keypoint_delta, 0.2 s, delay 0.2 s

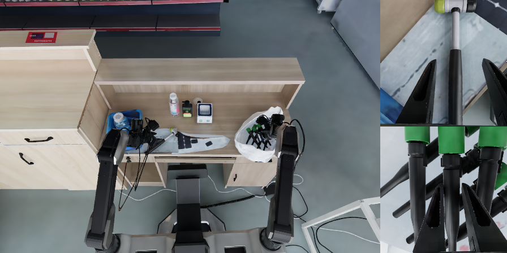R 394 1117 670, -21 87 45, 91 0 41, 17. L -200 1057 630, 52 71 48, 68 1 -74, 46. Camera 1153, -1 83 55, 100 2 0

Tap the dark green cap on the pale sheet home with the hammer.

R499499502515500507484500493 L500500500503500497497500503
